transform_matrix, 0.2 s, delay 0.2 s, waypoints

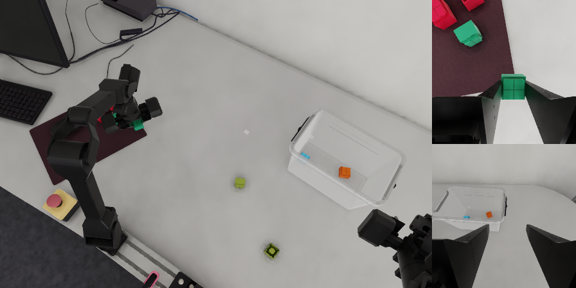R 351 -302 329, 77 -2 -63, -2 -100 0, 53. L 341 472 65, 11 13 -98, 82 -57 1, 27. Camera 53 -29 935, 37 23 -90, 53 -85 0
right matrix: 0.634 -0.022 0.773 0.351 -0.012 -1.000 -0.018 -0.302 0.773 0.002 -0.634 0.329; gripper: 0.053
left matrix: 0.562 0.820 0.110 0.341 0.809 -0.573 0.133 0.472 0.172 0.014 -0.985 0.065; gripper: 0.027

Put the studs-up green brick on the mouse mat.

right matrix: 0.638 -0.019 0.770 0.351 -0.009 -1.000 -0.017 -0.302 0.770 0.004 -0.638 0.329; gripper: 0.054
left matrix: 0.200 0.978 0.052 0.286 0.963 -0.206 0.173 0.563 0.180 0.015 -0.984 0.066; gripper: 0.014
